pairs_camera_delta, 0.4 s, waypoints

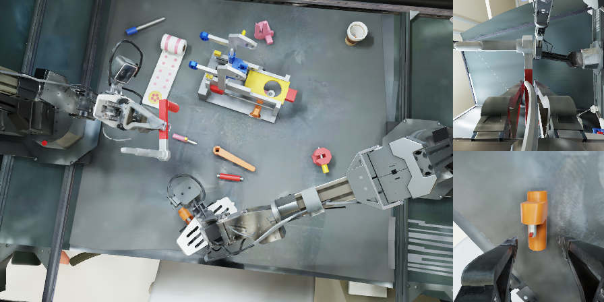R -75 185 874, -37 14 92, 73 -57 38, 47. L -123 -49 686, 92 20 -34, 33 6 94, 9. Camera 919, 1 -19 -98

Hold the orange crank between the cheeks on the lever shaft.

R: position x=-8 y=+3 z=+0 rotation rx=-0.3 ry=-1.3 rz=+0.5 grip=+1 | L: position x=-2 y=+3 z=+7 rotation rx=+0.2 ry=-1.3 rz=+0.4 grip=-9
